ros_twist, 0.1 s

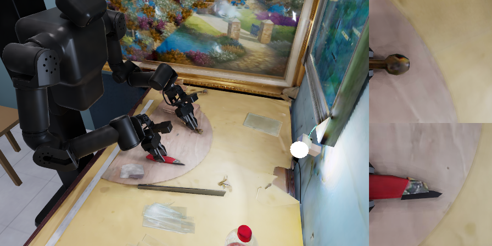R 345 -63 32, 46 3 -89, 5 -100 -1, 31. L 425 183 34, 57 -20 -80, -44 -89 -9, 15. Camera 638 -755 834, -21 75 -63, 96 28 1

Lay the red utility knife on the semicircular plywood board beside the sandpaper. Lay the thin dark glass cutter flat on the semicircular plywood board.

right_twist: {linear: {x: 0.000, y: 0.008, z: -0.004}, angular: {x: 0.00, y: 0.00, z: 0.00}}
right_gripper: {position: 0.000}
left_twist: {linear: {x: -0.004, y: 0.002, z: -0.007}, angular: {x: 0.00, y: 0.00, z: 0.00}}
left_gripper: {position: 0.000}
